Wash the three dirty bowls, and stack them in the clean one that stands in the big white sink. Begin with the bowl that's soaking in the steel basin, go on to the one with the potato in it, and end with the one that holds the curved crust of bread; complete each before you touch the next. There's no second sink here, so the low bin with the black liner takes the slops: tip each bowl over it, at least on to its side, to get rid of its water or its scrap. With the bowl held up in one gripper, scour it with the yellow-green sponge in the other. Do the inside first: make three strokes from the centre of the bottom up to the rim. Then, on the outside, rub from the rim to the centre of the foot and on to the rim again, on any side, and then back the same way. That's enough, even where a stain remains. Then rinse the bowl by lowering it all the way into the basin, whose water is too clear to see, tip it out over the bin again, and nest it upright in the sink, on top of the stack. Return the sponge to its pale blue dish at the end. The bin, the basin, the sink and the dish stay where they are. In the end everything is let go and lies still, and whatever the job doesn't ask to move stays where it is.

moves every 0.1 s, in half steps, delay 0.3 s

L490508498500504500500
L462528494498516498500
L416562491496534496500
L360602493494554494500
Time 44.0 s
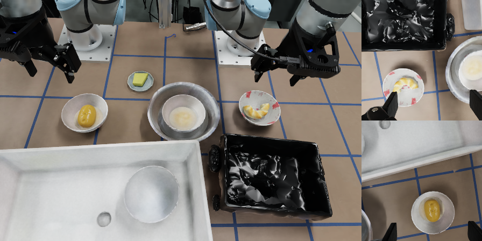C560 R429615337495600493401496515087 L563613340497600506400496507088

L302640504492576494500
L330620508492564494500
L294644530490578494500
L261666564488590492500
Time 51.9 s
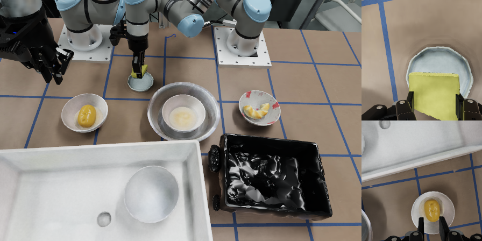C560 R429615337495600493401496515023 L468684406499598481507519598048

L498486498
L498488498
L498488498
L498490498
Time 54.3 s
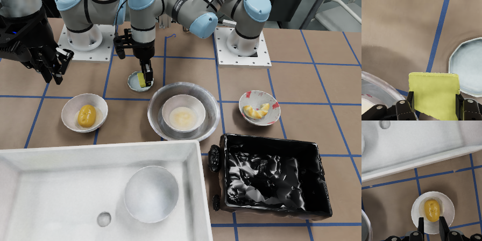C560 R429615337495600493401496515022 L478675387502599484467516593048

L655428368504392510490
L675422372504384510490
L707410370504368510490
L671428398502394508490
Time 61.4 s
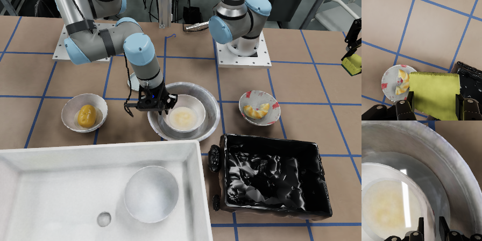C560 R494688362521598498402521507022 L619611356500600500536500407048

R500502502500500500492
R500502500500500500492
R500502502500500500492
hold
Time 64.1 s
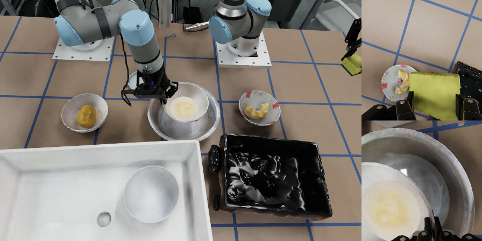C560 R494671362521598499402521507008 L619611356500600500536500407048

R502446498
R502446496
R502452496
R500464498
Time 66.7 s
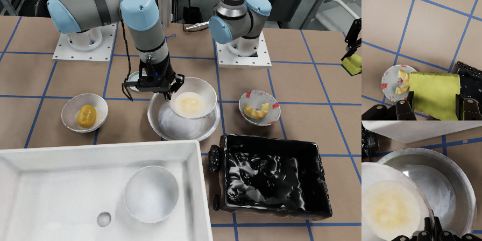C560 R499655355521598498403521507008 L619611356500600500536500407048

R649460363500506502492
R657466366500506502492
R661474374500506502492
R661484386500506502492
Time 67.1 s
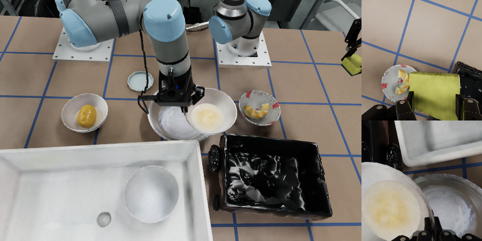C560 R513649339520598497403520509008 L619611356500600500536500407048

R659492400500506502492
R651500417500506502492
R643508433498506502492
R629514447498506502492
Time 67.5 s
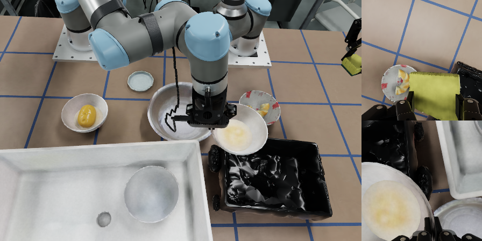C560 R532645323519598496403520512008 L619611356500600500536500407048

R614518461498506502492
R596518473
R576518483
R556516489
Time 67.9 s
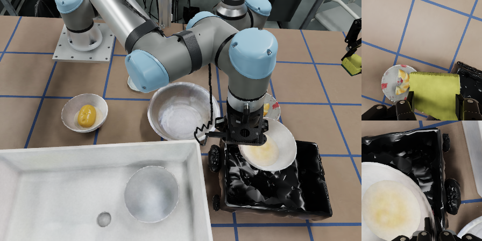C560 R549645314519598495403519514008 L619611356500600500536500407048

R536512496
R522510498
R512508500
R506506502
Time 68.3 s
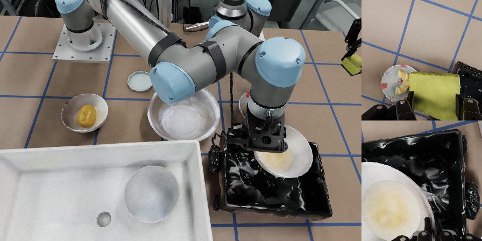C560 R559647311518598494403519516008 L619611356500600500536500407048

R504506502
R504504502
R502504502
R502504502
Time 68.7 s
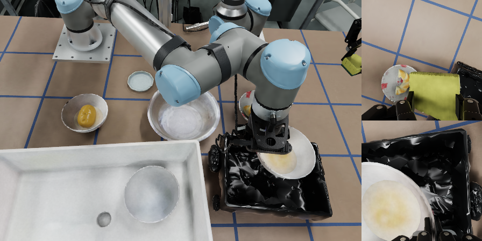C560 R561647311518598494403519516008 L619611356500600500536500407048

R502504502
R502506502
R502506502
R502506502
R502506502
R502506502
R502500494490494508492
R500494484478486516492
R500488476466480522492
R500482470458474526492
R500478468456472528492
R500476468454472530492
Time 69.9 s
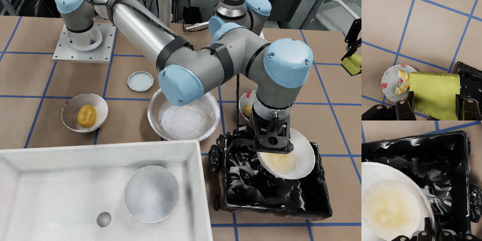C560 R561648310515598491402516513008 L619611356500600500536500407048

R502474468454470530492
R502470468452470530492
R504468470452470530492
R504464472452470530492
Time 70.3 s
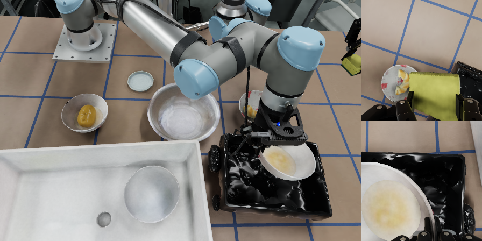C560 R561646306506597475400506500008 L619611356500600500536500407048

R506462474452470530492
R508462476452470530492
R508462478452470530492
R510462480452470530492
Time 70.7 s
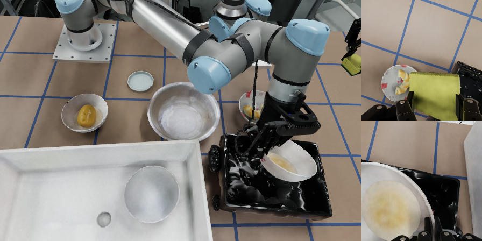C560 R561643302498590457401492487008 L619611356500600500536500407048

R510462484452470530492
R510462486452470530492
R512462488452470530492
R512462490452472530492
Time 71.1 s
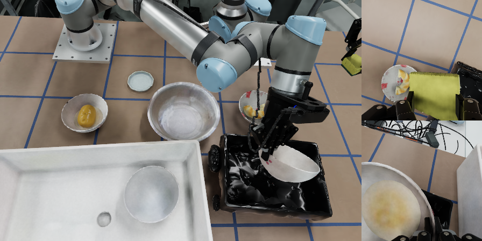C560 R562640299494579439406476478008 L619611356500600500536500407048

R514462492452472530492
R514466494452472530492
R514474496452470530492
R516474498452470530492
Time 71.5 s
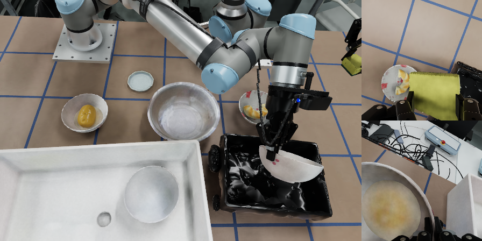C560 R564635298494565424413459473008 L619611356500600500536500407048

R516474502452470530492
R516476504452472532492
R516476508452472532492
R516478510452472532492
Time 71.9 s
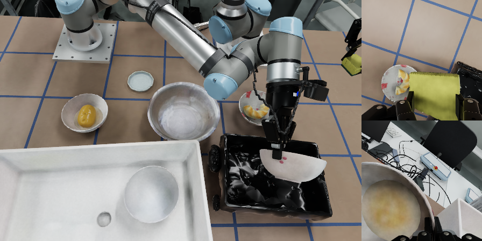C560 R566632297497547412423443472008 L619611356500600500536500407048

R516478512452472530492
R518480514452470530492
R516484512458474526492
R512488512466480522492
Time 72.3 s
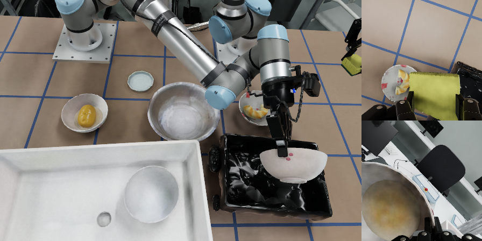C560 R569628297503529404434429476008 L619611356500600500536500407048

R508490508474484518492
R506494506478488514492
R504494504482490512492
R504496504484490510492
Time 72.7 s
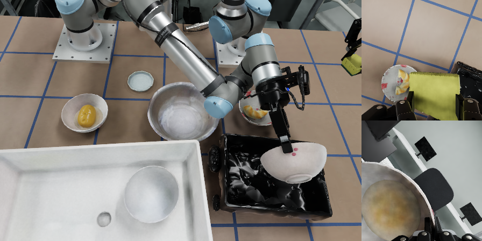C560 R571626299512513402445418483008 L619611356500600500536500407048

R504496502488494508492
R504496502488494508492
R504498504488494508492
R504496504488492508492
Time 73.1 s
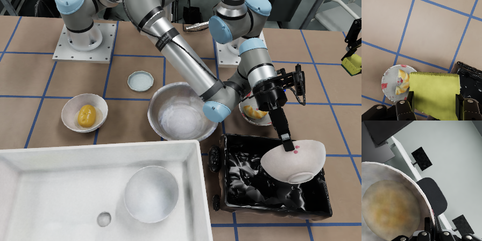C560 R572625300516505401450414487008 L619611356500600500536500407048

R504494504486492508492
R504494504486492508492
R504498504486492508492
R504498504488492508492
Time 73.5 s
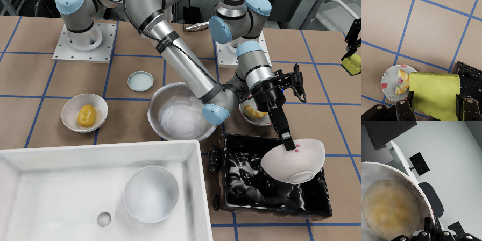C560 R572625300519501402454412490008 L619611356500600500536500407048

R502498502490494506492
R500500500494496504492
hold
hold
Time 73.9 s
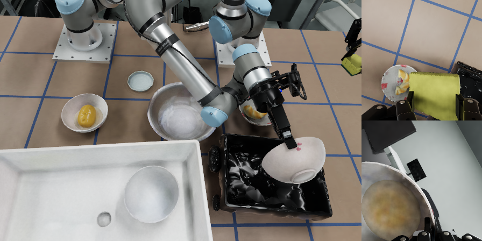C560 R573625301522496403457410494008 L619611356500600500536500407048

hold
hold
hold
hold
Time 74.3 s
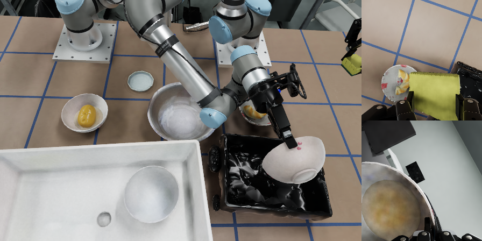C560 R573624301524495403458409495008 L619611356500600500536500407048

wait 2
R502498500
R504498494504498500492
R506496486508496502492
R508496476514494502492
R506492468520492500492
R506490460526492500492
R504492454534492498492
R500496450540492498492
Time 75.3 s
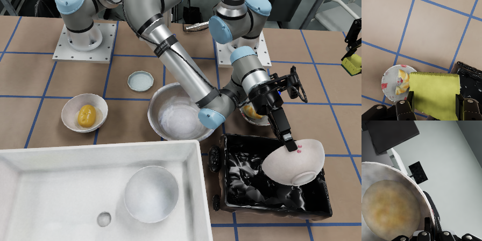C560 R574626299525498403459409491008 L619611356500600500536500407048

R494502450548492498492
R484508454554492495492
R474516460562494493492
R460524470568498491492
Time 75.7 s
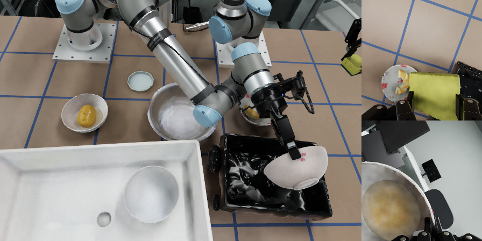C560 R574625294529511405459411478008 L619611356500600500536500407048

R448530483574502491492
R434536499578508489492
R420538517582512489492
R406540535586518487492
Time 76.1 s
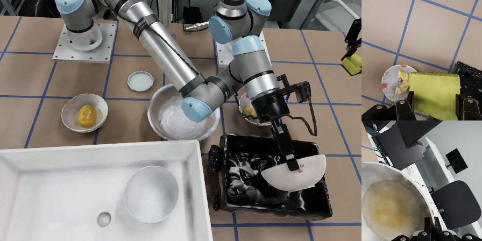C560 R572628288532533411459420456008 L619611356500600500536500407048

R395540555588524487492
R385536573590528487492
R379532593590534489492
R375526609590538489492
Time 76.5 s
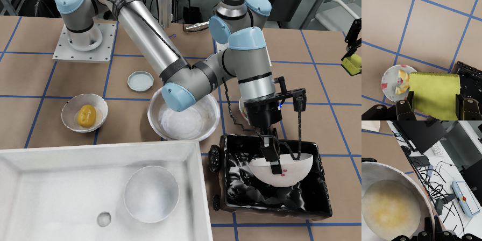C560 R563633289530560426453441434008 L619611356500600500536500407048

R373518625588542491492
R373510635586546491492
R375500643582546493492
R381492647578548495492
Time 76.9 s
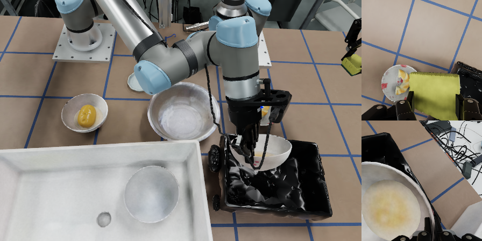C560 R549639299526582449442471424008 L619611356500600500536500407048

R389486647572546497492
R399480641568544499492
R411476633560542501492
R423474619552538501492
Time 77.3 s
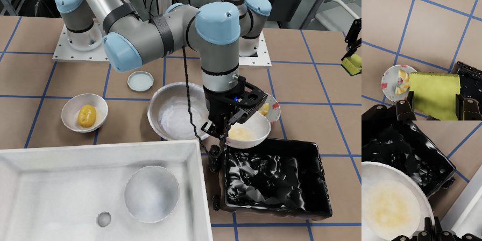C560 R534640315521595476428499431008 L619611356500600500536500407048

R437474603544532502492
R451476584534526502492
R465482562526518502492
R478486540516512502492
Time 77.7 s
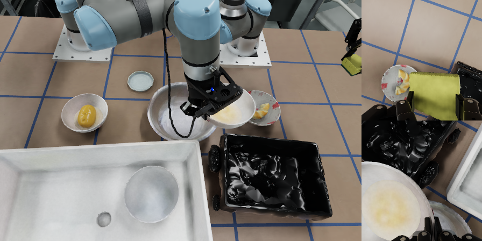C560 R523638331519598498417515447008 L619611356500600500536500407048

R486490524510508500492
R494492512
R496494508
R498494504
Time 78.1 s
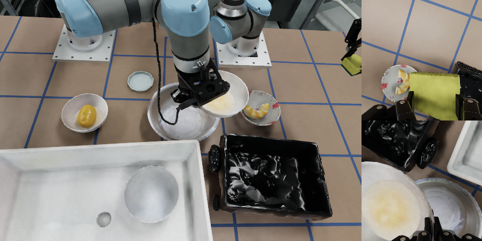C560 R518636339518598508412520456008 L619611356500600500536500407048

R498496504
R500496502
R500496502
R500494502
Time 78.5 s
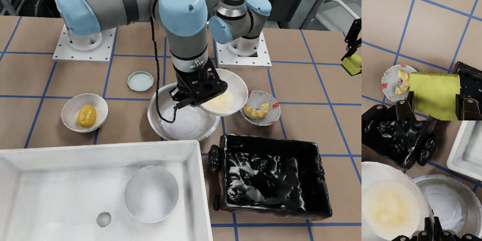C560 R518636340519598510412521458008 L619611356500600500536500407048

R500494502
R500494502
R500494502
R500494502
R500494502
R500496500
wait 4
L490502494498498502490
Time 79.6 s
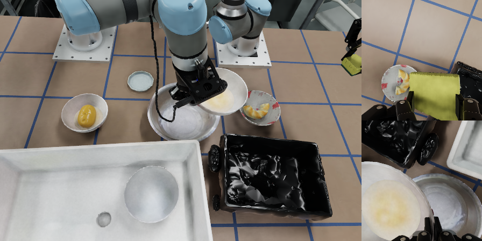C560 R517635340519598510412521458008 L619611356500600500536500407048

L460508480496496504490
L416516463494490508490
L359526445490486514490
L305534434488480520490
L257542434488476528490
L300534450492480524490
L274536462494478526490
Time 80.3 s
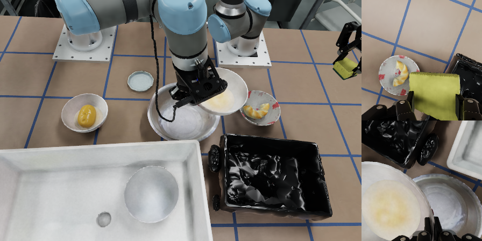C560 R517635340519598510412521458008 L611613352497600498539499408048

L254534478498478530490
L228536493502476532490
L282528500502480526490
L282526516506482526490
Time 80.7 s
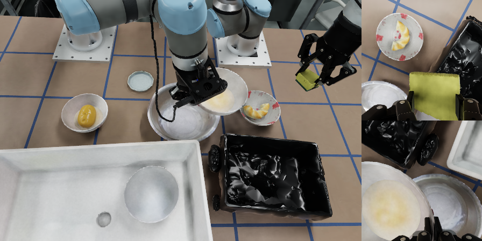C560 R518635340519598510412521458008 L584617345487599493547499412048

L298522528508482526490
L314520534508484524490
L348516531508488520490
L396512523506492512490
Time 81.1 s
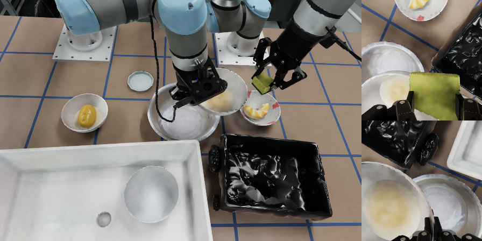C560 R518635340519598510412521458008 L556620345477597492555506416048

L438508515504496508490
L468504508
L484502504
L494502502
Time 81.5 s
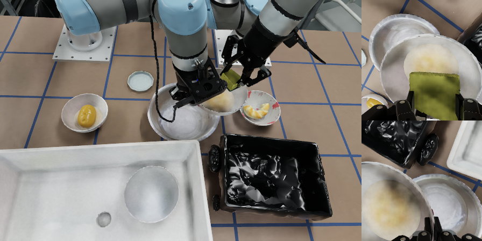C560 R518635340519598510412521458008 L537622348469595493558513420048

hold
hold
hold
L498512496496498500490
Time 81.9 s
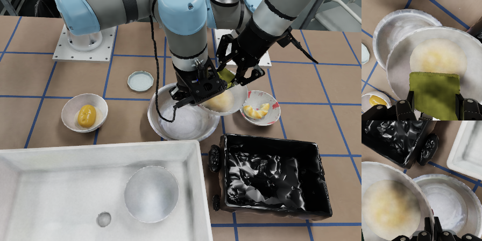C560 R518635340519598510412521458008 L534623349468594494559515420048

L496524492492498500490
L494534488490496500490
L492538486488496502490
L492542484486496502490
L492544484486496502490
L494536486488496502490
L494536486488496502490
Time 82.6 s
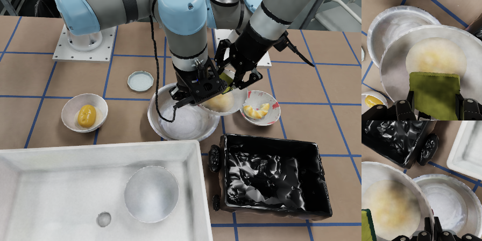C560 R518635340519598510412521458008 L533626348468594490560512421048

L494536486488496502490
L492538484488496502490
L492542484486496502490
L490544482486498502490
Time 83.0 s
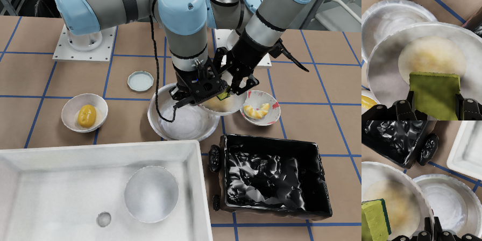C560 R518635340519598510412521458008 L533631346467593485561508421048

L490546482486498502490
L492534486490498502490
L494530492494498502490
L498526496
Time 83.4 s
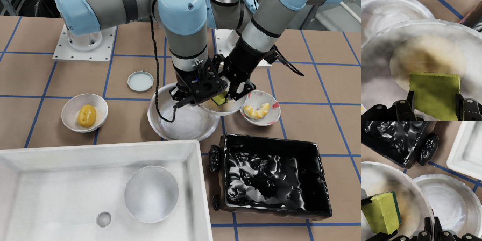C560 R518635340519598510412521458008 L532636344466592479562505422048

L506520508504500494490
L512516520510500486490
L520512530516500480490
L520506532518500480490
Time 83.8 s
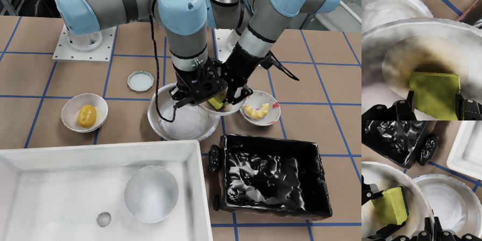C560 R518635340519598510412521458008 L531640343466591476562503422048

L522502536520500478490
L524500538520500478490
L522500536518500480490
L522494536516500480490
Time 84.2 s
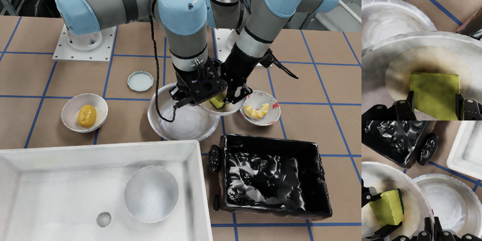C560 R517635340519598510412521458008 L533642345472594480563502422048

L522490536516500480490
L522482534516500480490
L522476534516500480490
L518472530516500482490
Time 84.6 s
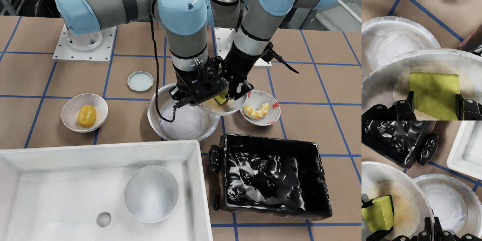C560 R517635340519598510412521458007 L536642350480597488563503422048

L516470526514500484490
L512466522514500486490
L512462520512500486490
L510458518512500486490
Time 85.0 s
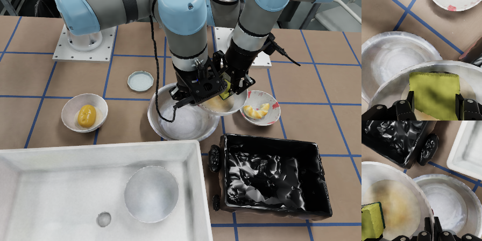C560 R518635340519598510412521458007 L538639354488599494563503422048

L510454518512498486490
L510454518512498486490
L508462514510500488490
L498478502502504498490
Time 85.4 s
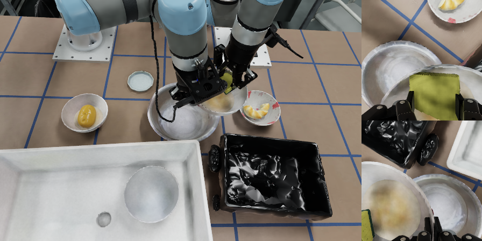C560 R518635340519598510412521458007 L539635357494600500563504423048

L488496492494508508490
L478508482486510516490
L478512480486510518490
L478516474484510518490
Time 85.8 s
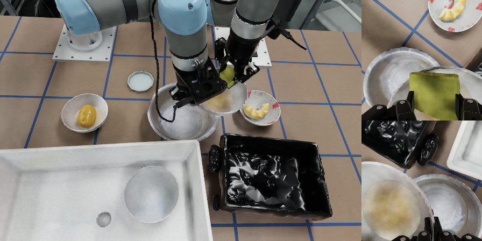C560 R518635340519598510412521458007 L540631358498600503563504423048

L480518470484510518490
L480520466484510518490
L480522462484510520490
L484518468486508516490
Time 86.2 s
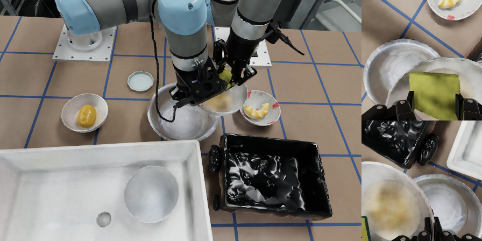C560 R518635340519598510412521458007 L538632356491600498560504420048

L484518466486510518490
L484520466486510518490
L482522464486510518490
L482524462484510520490
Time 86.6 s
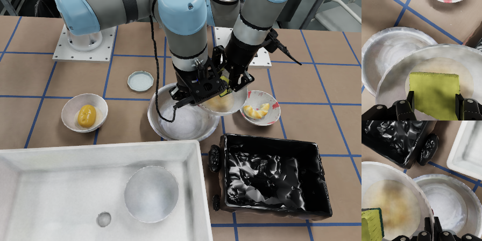C560 R518635340519598510412521458007 L535635352483598492556503417048

L484522466486508516490
L482524470484510520490
L480526472482512522490
L482524478482512522490
